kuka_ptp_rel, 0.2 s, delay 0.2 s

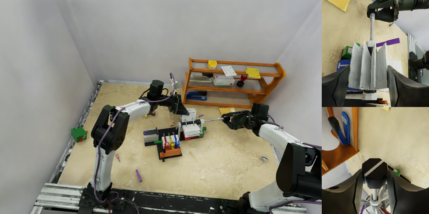R joints -5 95 57 -9 -15 74, 427 -281 110, 69 18 -70, -68 -18 -71, 38. L joints -25 122 88 12 59 -20, 416 -45 167, 8 -98 -21, -76 -19 62, 59. Camera -83 53 819, 62 4 -79, 8 -100 2

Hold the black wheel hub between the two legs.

R: PTP_REL {A1 0.98, A2 -0.28, A3 -0.34, A4 0.13, A5 0.23, A6 0.37}
R: GRIP(23.4)
L: GRIP(45.1)
